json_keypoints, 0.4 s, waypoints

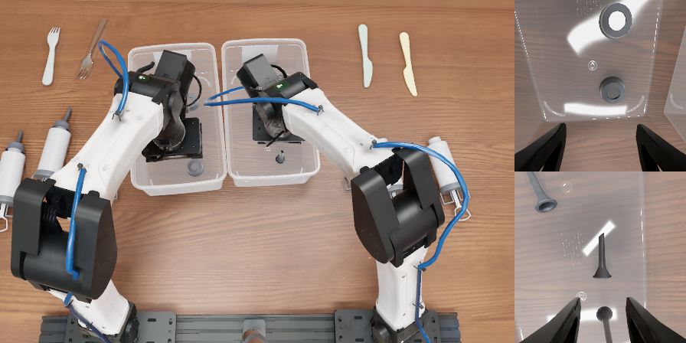R 389 -50 60, 23 -9 -97, -2 -100 9, 38. L 327 149 94, 2 -7 -100, 6 -100 7, 56. Camera 22 35 892, 32 -4 -95, -1 -100 4
{"right": {"points": [362.2, -38.6, 176.1, 389.9, -20.6, 57.2, 388.5, -78.4, 62.3]}, "left": {"points": [325.0, 157.0, 213.9, 329.9, 111.1, 96.8, 325.1, 186.6, 91.6]}}

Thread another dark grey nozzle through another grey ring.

{"right": {"points": [362.3, -38.6, 176.4, 390.1, -21.0, 57.5, 388.7, -78.1, 62.5]}, "left": {"points": [325.1, 148.9, 192.8, 327.4, 105.4, 74.9, 321.5, 179.4, 71.0]}}
